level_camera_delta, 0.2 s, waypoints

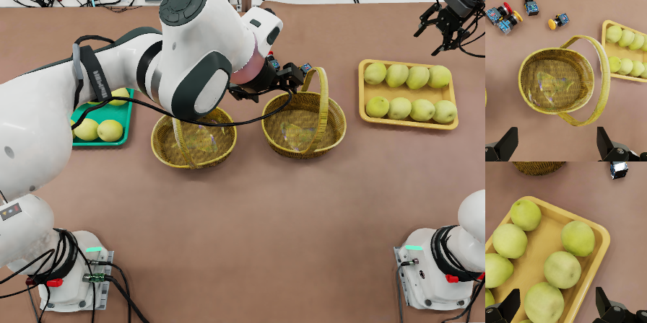R 584 782 693, -38 89 -23, -38 8 92, 88. L 72 587 383, 42 88 19, 90 -43 -3, 89. Camera 938, -1 94 35, 100 1 0

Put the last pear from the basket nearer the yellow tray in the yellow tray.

R545477486499499500501 L500500500
